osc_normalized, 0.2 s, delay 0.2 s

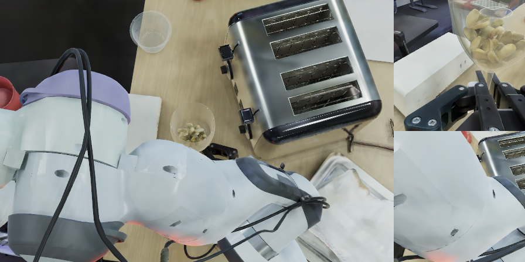R 428 69 80, -44 82 -36, 89 45 -5, 10. Camera 415 -174 1153, 2 24 -97, 100 -10 0

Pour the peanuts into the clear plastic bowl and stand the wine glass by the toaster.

[-0.046, 0.038, 0.099, -0.214, 0.012, 0.019, 1.00]
